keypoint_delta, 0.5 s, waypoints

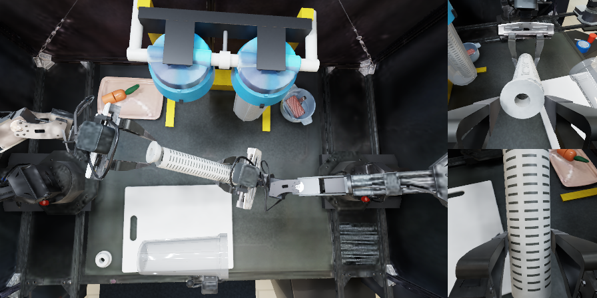R 21 667 31, -82 54 18, 21 0 98, 48. L -140 544 71, 81 56 -16, -20 2 -98, 50. Camera 856, 5 99 14, 100 -5 0

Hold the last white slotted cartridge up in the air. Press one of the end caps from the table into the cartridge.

R500500500504499518497499482 L500506497500500512495502481
